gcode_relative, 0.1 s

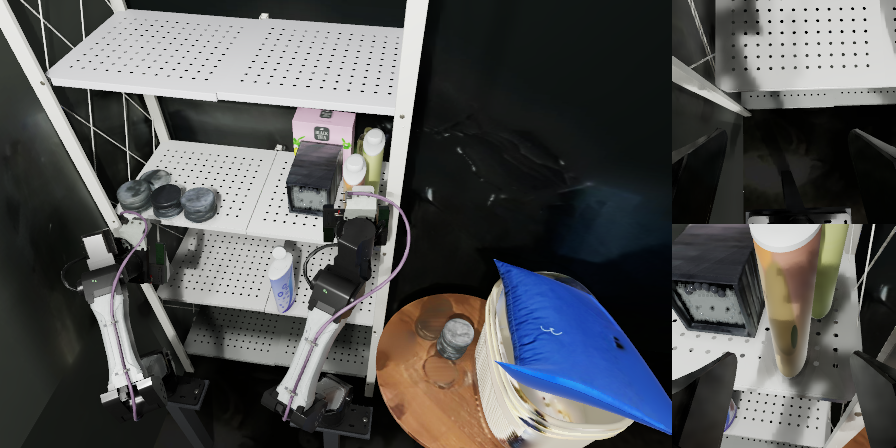R 253 -239 506, 99 14 -4, 14 -99 0, 81. L 190 267 297, 83 -4 -56, -2 -100 4, 87. Camera -445 -310 1234, 67 11 -73, 16 -99 0

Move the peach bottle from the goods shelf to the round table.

T1 G91 G1 X11.5 Y0.8 Z-1.3 A0.1 B0.0 C-1.8 S79.8
